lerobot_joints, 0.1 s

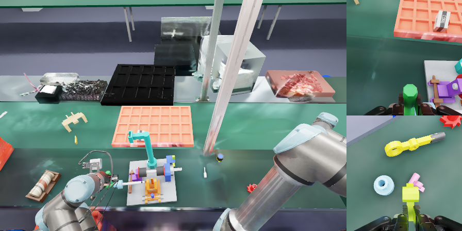R joints 45 -62 94 -105 -93 -12, 472 -615 47, -23 17 -96, 55 84 2, 12. L joints 42 -154 156 -109 -65 -233, 302 336 137, 50 7 -86, 16 -99 2, 20. Camera -59 10 974, 68 4 -73, 5 -100 0
{"right_j1.pos": 44.6, "right_j2.pos": -62.2, "right_j3.pos": 93.7, "right_j4.pos": -104.9, "right_j5.pos": -92.7, "right_j6.pos": -12.1, "right_grip.pos": 13, "left_j1.pos": 42.0, "left_j2.pos": -154.4, "left_j3.pos": 155.6, "left_j4.pos": -109.3, "left_j5.pos": -65.2, "left_j6.pos": -233.3, "left_grip.pos": 23}

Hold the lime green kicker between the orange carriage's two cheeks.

{"right_j1.pos": 45.8, "right_j2.pos": -65.1, "right_j3.pos": 96.4, "right_j4.pos": -105.4, "right_j5.pos": -91.9, "right_j6.pos": -11.9, "right_grip.pos": 0, "left_j1.pos": 42.0, "left_j2.pos": -154.4, "left_j3.pos": 155.6, "left_j4.pos": -109.3, "left_j5.pos": -65.2, "left_j6.pos": -233.3, "left_grip.pos": 0}
